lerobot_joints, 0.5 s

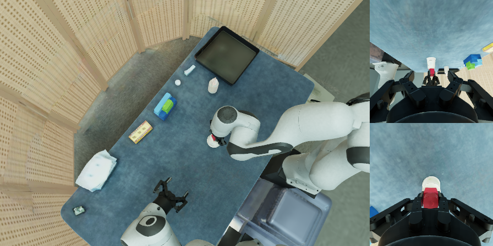R joints -2 1 18 -147 -1 148 94, 432 -130 116, 0 0 -100, -84 55 -1, 30. L joints -4 8 18 -137 -57 107 -81, 445 170 173, -6 -82 -58, 100 -7 0, 85. Camera 398 184 1262, 16 -24 -96, -82 -57 0
{"right_j1.pos": -2.3, "right_j2.pos": 0.6, "right_j3.pos": 18.2, "right_j4.pos": -147.4, "right_j5.pos": -0.6, "right_j6.pos": 148.1, "right_j7.pos": 94.1, "right_grip.pos": 35, "left_j1.pos": -4.4, "left_j2.pos": 7.5, "left_j3.pos": 17.7, "left_j4.pos": -136.5, "left_j5.pos": -57.4, "left_j6.pos": 107.3, "left_j7.pos": -80.7, "left_grip.pos": 100}

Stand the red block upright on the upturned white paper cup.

{"right_j1.pos": -2.2, "right_j2.pos": 0.6, "right_j3.pos": 18.1, "right_j4.pos": -147.3, "right_j5.pos": -0.6, "right_j6.pos": 147.6, "right_j7.pos": 94.1, "right_grip.pos": 82, "left_j1.pos": -4.4, "left_j2.pos": 7.5, "left_j3.pos": 17.7, "left_j4.pos": -136.5, "left_j5.pos": -57.4, "left_j6.pos": 107.3, "left_j7.pos": -80.7, "left_grip.pos": 100}
